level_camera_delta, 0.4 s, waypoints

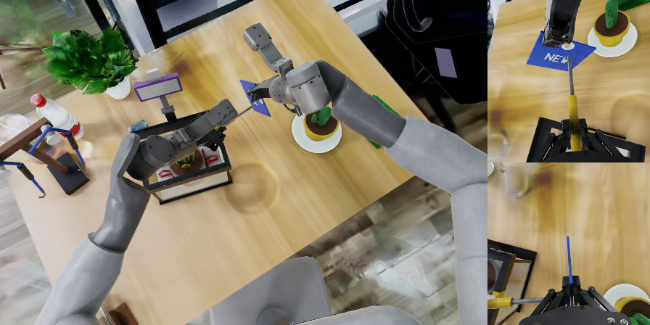R 30 776 446, -34 82 46, 81 1 58, 3. L -56 794 352, 47 69 55, 57 24 -78, 12. Camera 1025, 0 95 31, 100 0 0

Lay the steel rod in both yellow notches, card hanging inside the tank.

R495502497501499501497 L500500500500500500488
